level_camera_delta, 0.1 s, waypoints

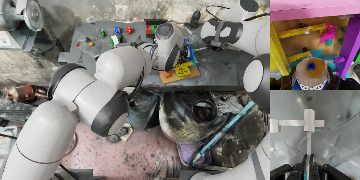R 402 838 610, -1 98 20, 27 19 -94, 8. L 265 844 572, 44 84 31, -26 -21 94, 63. Camera 922, 1 92 39, 100 -1 0

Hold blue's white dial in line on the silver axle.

R488497496499500502492 L503501502473501490460
